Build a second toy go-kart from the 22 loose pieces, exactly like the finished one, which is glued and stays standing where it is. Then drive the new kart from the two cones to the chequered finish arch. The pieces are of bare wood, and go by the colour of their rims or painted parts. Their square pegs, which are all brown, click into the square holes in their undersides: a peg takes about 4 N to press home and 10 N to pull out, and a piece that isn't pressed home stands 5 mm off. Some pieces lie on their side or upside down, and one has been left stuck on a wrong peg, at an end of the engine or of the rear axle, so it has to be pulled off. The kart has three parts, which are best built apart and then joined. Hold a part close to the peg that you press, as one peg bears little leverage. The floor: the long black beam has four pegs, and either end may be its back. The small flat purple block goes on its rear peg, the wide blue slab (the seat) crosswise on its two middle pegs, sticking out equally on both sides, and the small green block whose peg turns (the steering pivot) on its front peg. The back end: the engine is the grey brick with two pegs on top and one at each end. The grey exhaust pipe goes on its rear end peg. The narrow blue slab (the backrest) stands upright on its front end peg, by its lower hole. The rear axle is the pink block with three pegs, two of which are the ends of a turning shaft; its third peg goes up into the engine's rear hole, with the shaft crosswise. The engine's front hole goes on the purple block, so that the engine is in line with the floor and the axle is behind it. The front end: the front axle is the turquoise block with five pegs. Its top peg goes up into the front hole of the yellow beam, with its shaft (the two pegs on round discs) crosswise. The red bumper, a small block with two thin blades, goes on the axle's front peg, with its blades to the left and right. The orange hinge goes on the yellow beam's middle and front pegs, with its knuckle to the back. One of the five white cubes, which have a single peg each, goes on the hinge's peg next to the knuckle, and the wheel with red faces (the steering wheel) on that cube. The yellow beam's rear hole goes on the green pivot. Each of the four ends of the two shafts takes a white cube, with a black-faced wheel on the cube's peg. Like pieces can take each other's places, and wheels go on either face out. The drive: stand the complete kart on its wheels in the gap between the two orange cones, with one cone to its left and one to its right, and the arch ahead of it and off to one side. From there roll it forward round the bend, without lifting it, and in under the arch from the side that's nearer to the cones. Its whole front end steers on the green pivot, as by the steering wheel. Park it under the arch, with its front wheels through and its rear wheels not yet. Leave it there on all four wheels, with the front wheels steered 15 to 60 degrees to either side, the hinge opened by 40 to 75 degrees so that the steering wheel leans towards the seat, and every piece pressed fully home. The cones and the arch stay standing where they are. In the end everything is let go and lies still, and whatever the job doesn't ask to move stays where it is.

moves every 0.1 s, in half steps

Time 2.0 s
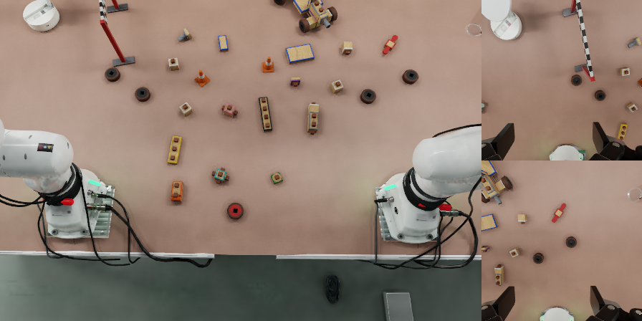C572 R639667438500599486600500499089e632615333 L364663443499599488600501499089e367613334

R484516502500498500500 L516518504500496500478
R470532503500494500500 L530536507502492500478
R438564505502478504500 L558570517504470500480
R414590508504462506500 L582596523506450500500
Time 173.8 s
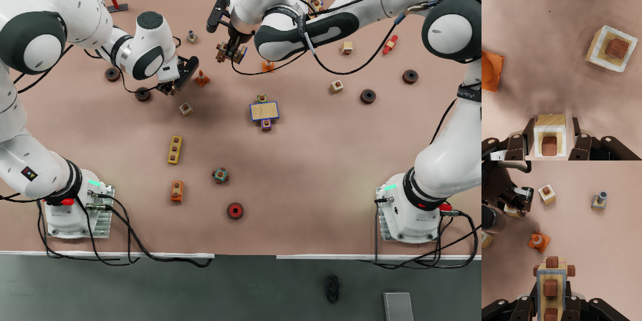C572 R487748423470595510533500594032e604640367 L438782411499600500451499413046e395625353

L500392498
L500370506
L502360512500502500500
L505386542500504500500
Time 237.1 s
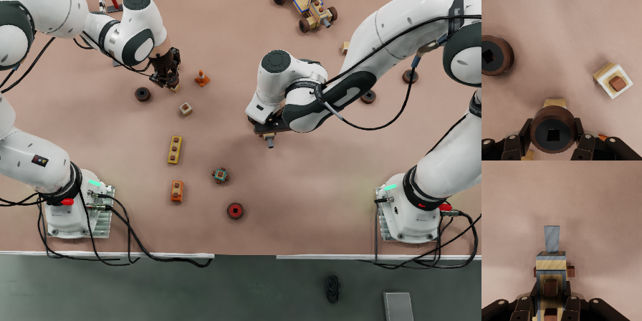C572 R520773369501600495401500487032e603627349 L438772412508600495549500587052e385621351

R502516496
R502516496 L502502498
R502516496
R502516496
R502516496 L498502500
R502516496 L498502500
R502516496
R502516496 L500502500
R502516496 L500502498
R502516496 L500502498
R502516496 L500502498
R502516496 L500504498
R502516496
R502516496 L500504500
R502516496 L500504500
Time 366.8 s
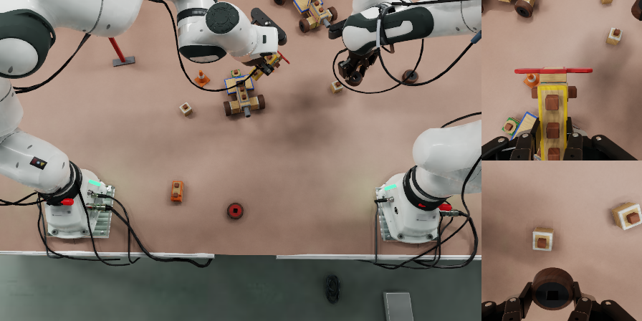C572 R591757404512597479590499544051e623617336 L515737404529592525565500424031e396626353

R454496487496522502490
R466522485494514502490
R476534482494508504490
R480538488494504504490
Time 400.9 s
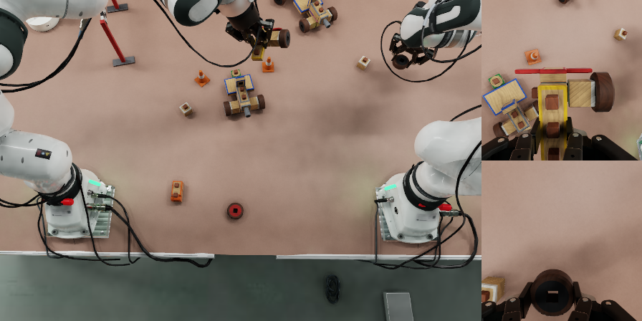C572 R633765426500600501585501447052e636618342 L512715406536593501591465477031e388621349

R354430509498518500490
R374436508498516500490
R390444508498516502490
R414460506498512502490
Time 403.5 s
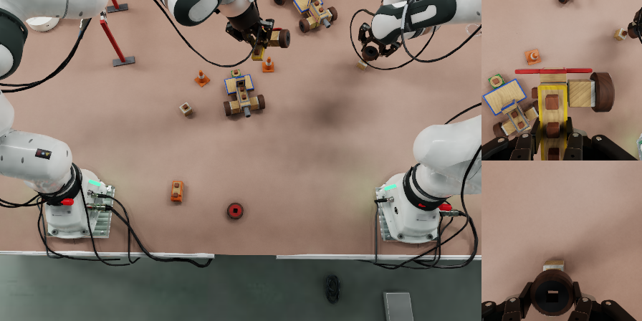C572 R610766434500600500579500439052e634621349 L512715406537593501591465477031e388621349

R496532504
R496524504
R496518504
R496512504
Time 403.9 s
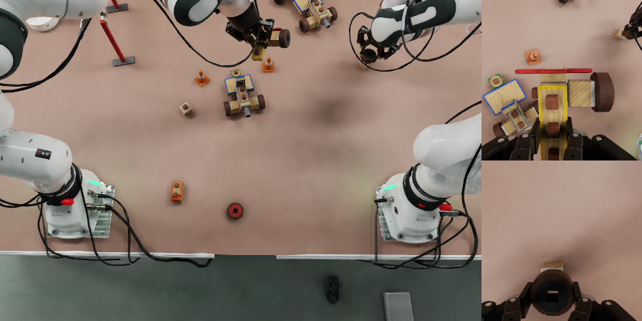C572 R610769434499600499579500438052e635623352 L512715406537593501591465477031e388621349

R496510504
R496508504
R496508504
R496508504
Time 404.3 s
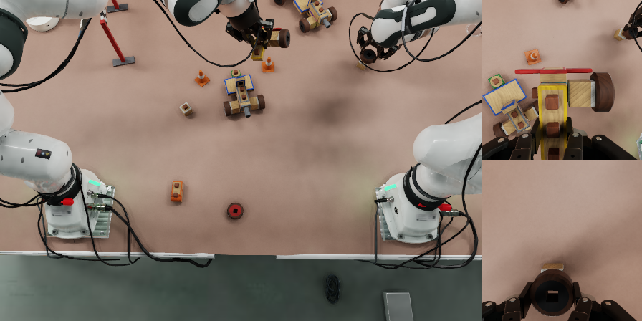C572 R610770434500600500579500438052e635623352 L512715406537593501591465477031e388621349

R496508504
R496508504
R496508504
R496506502
R498506502
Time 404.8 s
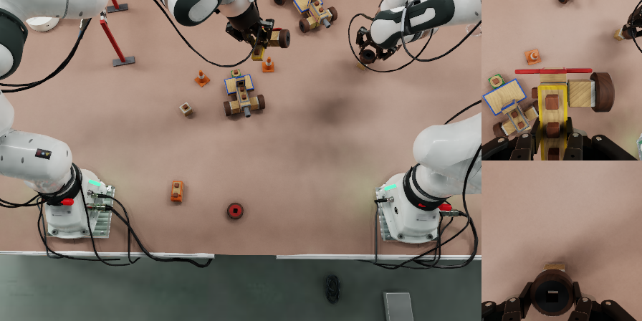C572 R610771434499600500579501438052e635624353 L512715406537593501591465477031e388621349

hold
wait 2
R500500500
R500502500
hold
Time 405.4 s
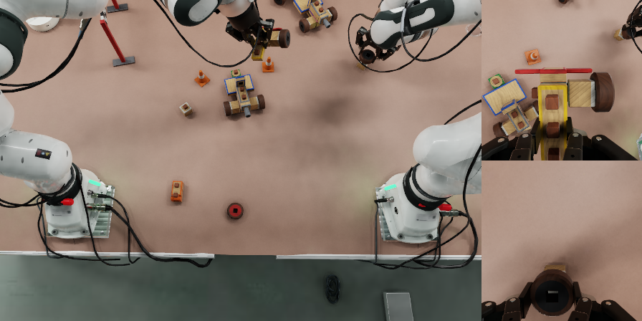C572 R610771434499600500579501438052e636624353 L512715406537593501591465477031e388621349

hold
R500502498
R500502498
R500504500
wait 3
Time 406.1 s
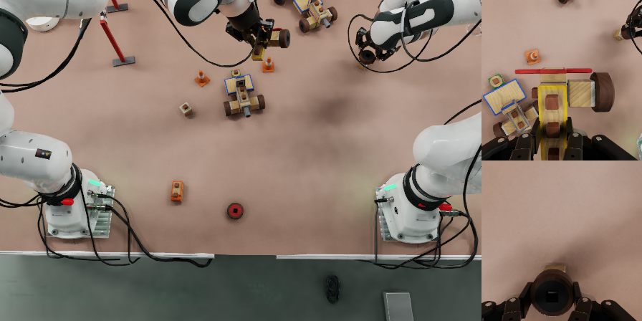C572 R610772434499600500579501438052e636624354 L512715406537593501591465477031e388621349

R500502500
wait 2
R500502500
hold
R500504500
hold
R500504500
R500504500
R500504500
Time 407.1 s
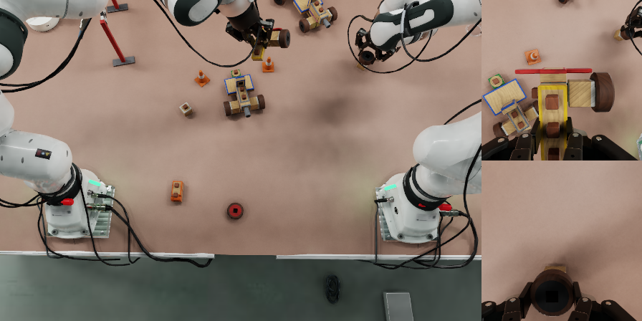C572 R610772434499600500579501438052e636625354 L512715406537593501591465477031e388621349

R500506500
R500504500
hold
hold
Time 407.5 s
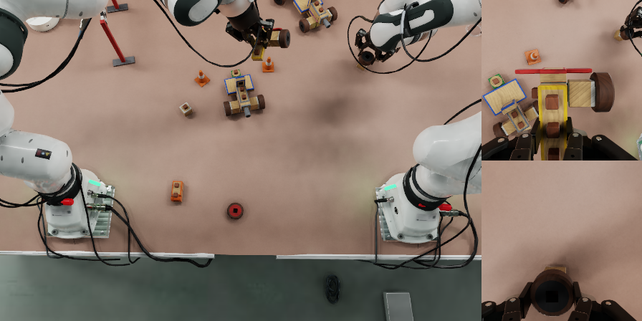C572 R610773434499600500579501438052e636625355 L512715406537593501591465477031e388621349

hold
R500506500
R500510500
R500514500
R500518500
R500522500
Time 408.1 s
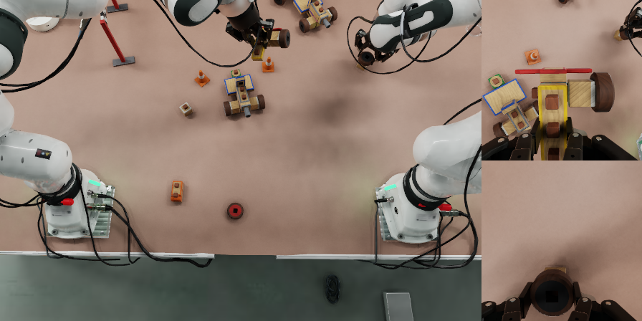C572 R610774434500600501579501439052e636625355 L512715406537593501591465477031e388621349

R500524500
R500522498
R500518498
R500518498
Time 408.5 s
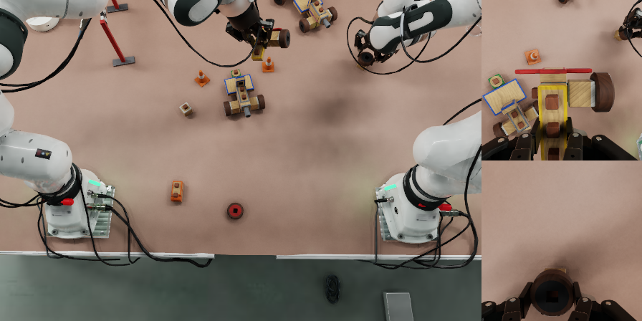C572 R610774434500600501579500438052e636625356 L512715406537593501591465477031e388621349

R500518498
R500518498
R500518498
R500518498
R500518498
R500518498 L494512512494494498490
R500518498 L490522522490486496490
R500518498 L487530532476468490490
R500518498 L485536534464452487490
R500512498 L483536532454440487490
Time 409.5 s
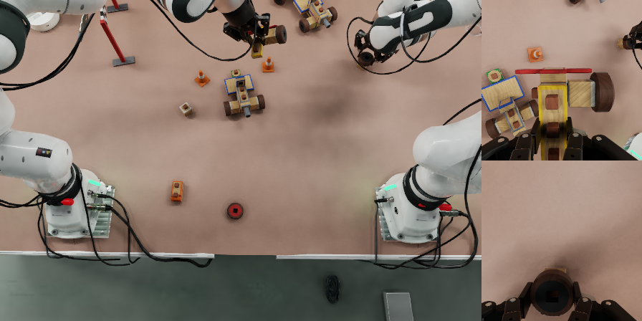C572 R610774434500600501579500438052e636625356 L511718411542591495591458495031e387623353

R500504498 L483534528448432487490
R500502498 L484530524444430489490
R500498498 L486528520440430491490
R500480498 L486526518438432493490
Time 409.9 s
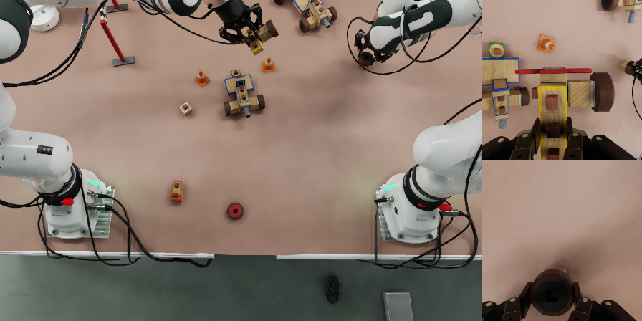C572 R610774434500600501579500438052e636625356 L508723415551585485582457538031e386625358

R500460498 L488524518436432495490
R488434498 L488524518432436497490
R478410496500498502490 L488522516430438499490
R436398499506496500490 L490520516428440501490
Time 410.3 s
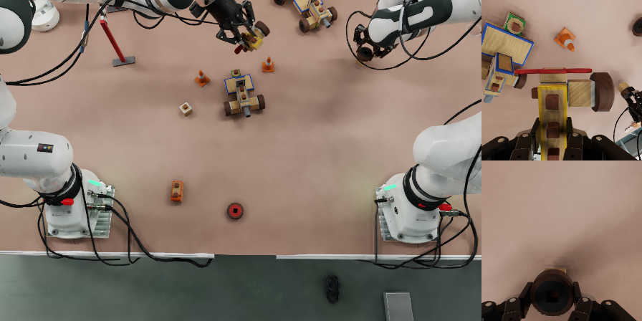C572 R607769437499600502578502438052e634624353 L506727419560577477562474574031e384628364

R400398500510496500490 L492518518426442501490
R362408494514496502490 L492518516422446503490
R340418491516498502490 L494518516422448503490
R332424485518498504490 L494518518420450505490
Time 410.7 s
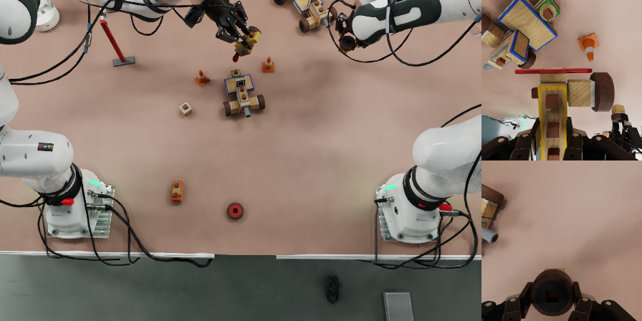C572 R585757439497599510580508440052e628621347 L504730423567567469537506593031e382633370

R334426485520498504490 L494516518418452505490
R342426481522498502490 L494516518416454508490
R348426477522498502490 L494514518416456510490
R349424471522498502490 L496514518416460512490
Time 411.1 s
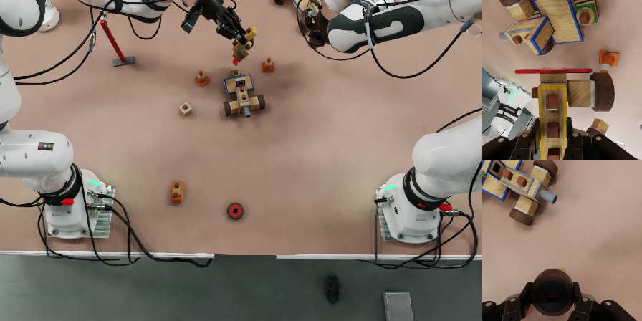C572 R558748436494598520580517443052e622620344 L502734426573556461513545589031e381639377

R349422465522498502490 L496512516416462512490
R351420457524498500490 L496512518422468511490
R353418451524498500490 L496514518428472509490
R359418441522498500490 L494514520438478509490
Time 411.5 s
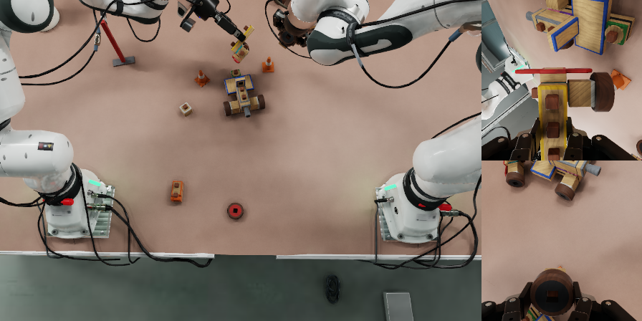C572 R531738429491594532581526447052e616620342 L500738430578545456496574567031e380646383

R365418434522500498490 L494514520446484507490
R377418426522500498490 L494512518460490505490
R383420420522500498490 L496510518470494503490
R403430420520500498490 L500502508480496502490
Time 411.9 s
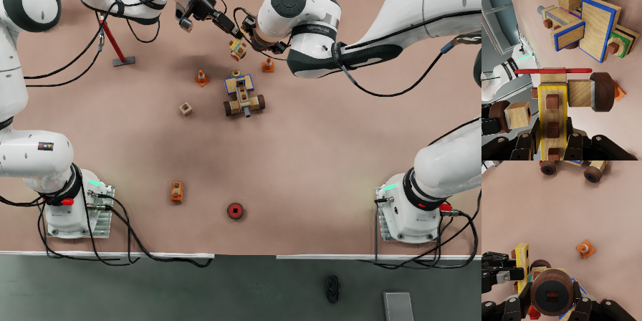C572 R509727417489590542581532451052e612619338 L499741434579539453490584553031e379653387

R421438423518500498490 L504496500486498502490
R441452437514500498490 L504490492490500502490
R455464449510502498490 L504488488492502502490
R476490478508502496490 L504488486492502502490
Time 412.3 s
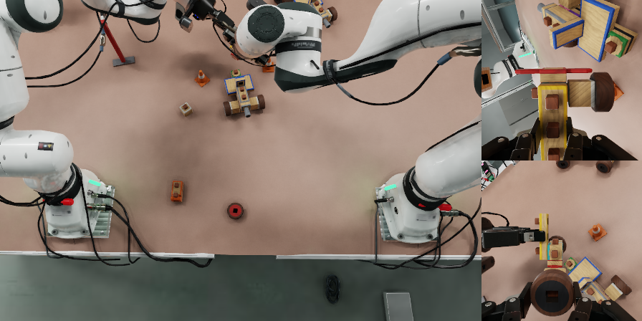C572 R498721406488587547581536454052e609620336 L499742435580538453490585551031e379654388

R486514500506502496490 L504488486492502502490
R494528514 L504492490494502502490
R496536520 L502496494
R496526518
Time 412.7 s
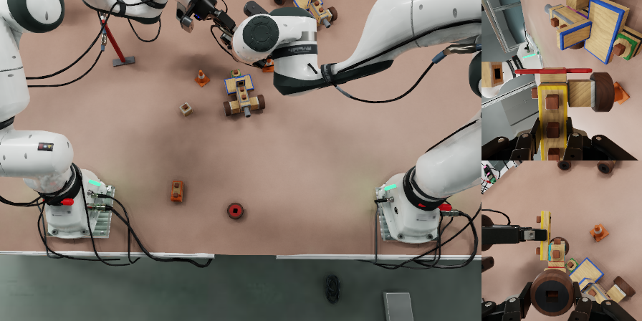C572 R497725407490586549581536454052e608621338 L499741434579537451490587549031e380654388

R496512512
R496500506
R498492502 L496498498
R500490500 L498498498
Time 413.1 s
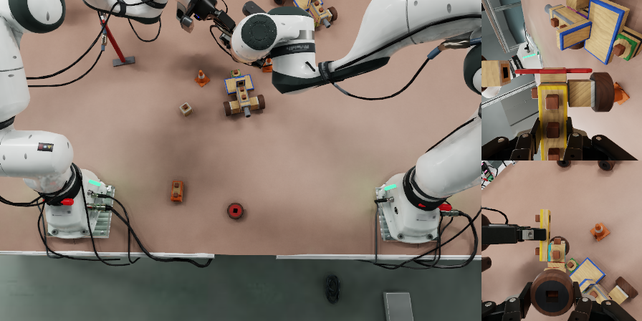C572 R496727408489587549581536453052e607622341 L499741434579537451489587548031e380654388

R502492500 L498496498
R504494502 L498496498
R506496502 L498498498
R506496502
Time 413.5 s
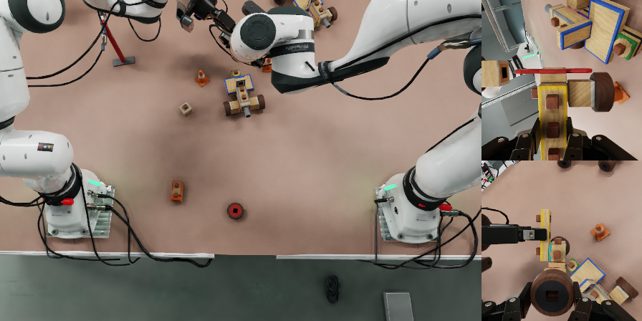C572 R496726408490587549581536453052e607622341 L499740434579537451490587549031e380654388

R504496500
R502496500
R502498498 L498502496
L498502496
L498502496
L498502496
hold
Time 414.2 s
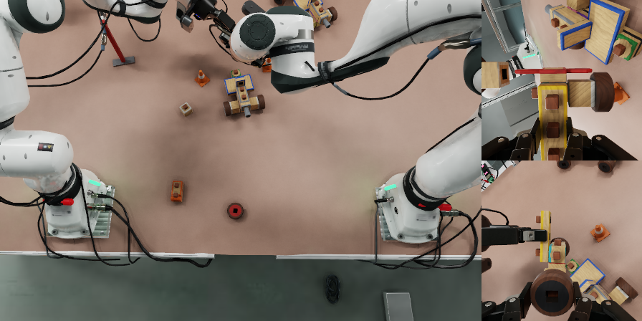C572 R496726408490587549581536453052e607622341 L499740434579537451489587548031e380654388

hold
hold
hold
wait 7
R510498508500498498490
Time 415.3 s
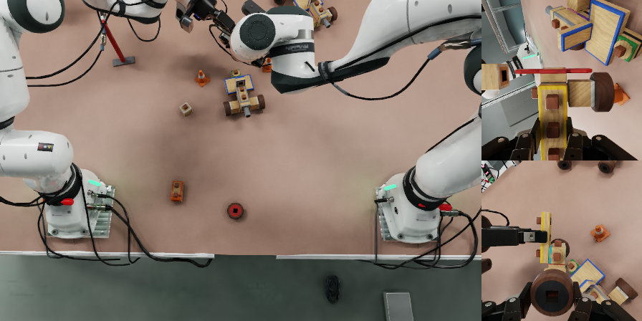C572 R496726408490586549581535454052e607622340 L499740434579537451489587548031e380654388

R516494518
R523490528502496498490
R527490532502496498490
R518496524
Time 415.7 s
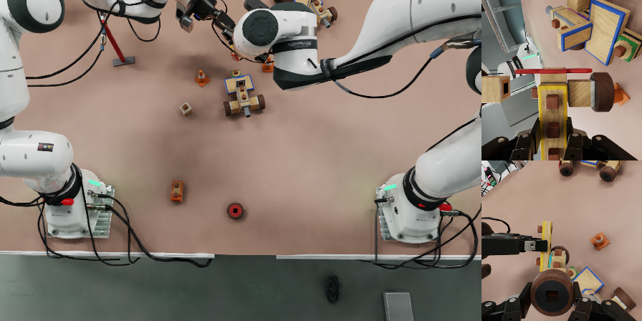C572 R499724412492586551583534456052e608621340 L499740434579537451489587548031e380654388

R510500514
R502506508
R498508506
R496512508
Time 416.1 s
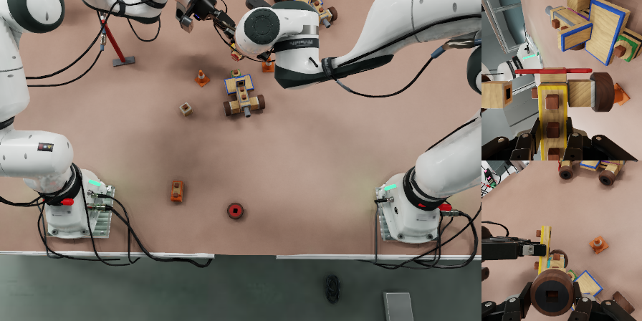C572 R500724412492586551583534456052e608621340 L499740434579537451489587548031e380654388

R496514510
R494518514
R492522514
R488526516
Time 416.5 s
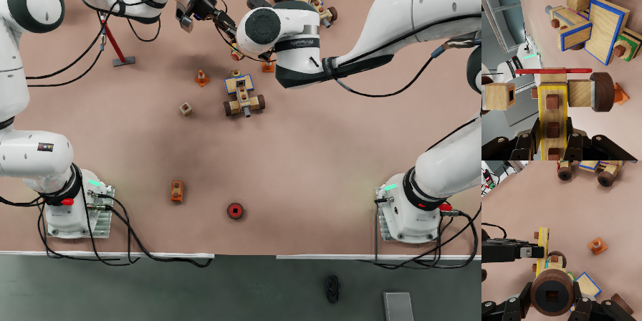C572 R501725413493586551584533456052e608621340 L499740434579537451489587549031e380654388

R486528516
R482530514498498504490
R480530512496498506490
R478528510496500506490
